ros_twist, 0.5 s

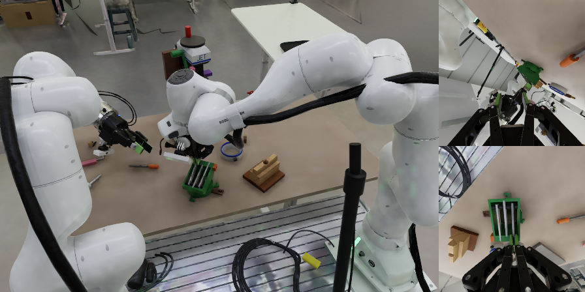R 356 91 95, 10 -9 -99, 57 82 -2, 5. L 406 250 140, -76 -60 -26, 61 -52 -60, 53. Camera -397 231 834, 72 -21 -66, -28 -96 0

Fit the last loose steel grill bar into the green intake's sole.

right_twist: {linear: {x: 0.001, y: 0.000, z: 0.000}, angular: {x: 0.01, y: 0.04, z: 0.01}}
right_gripper: {position: 0.000}
left_twist: {linear: {x: 0.000, y: 0.000, z: 0.000}, angular: {x: 0.00, y: 0.00, z: 0.00}}
left_gripper: {position: 0.053}
